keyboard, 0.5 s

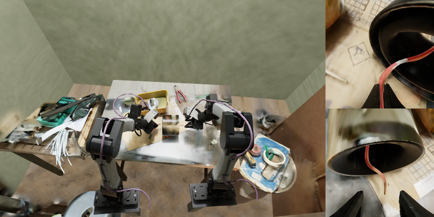R 137 848 487, -70 71 9, 15 2 99, 37. L -41 889 496, 65 70 31, 63 -25 -74, 4. Camera 933, 0 82 57, 100 0 0

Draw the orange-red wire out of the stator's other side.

R> a12 f17 w2 x1 L> x4
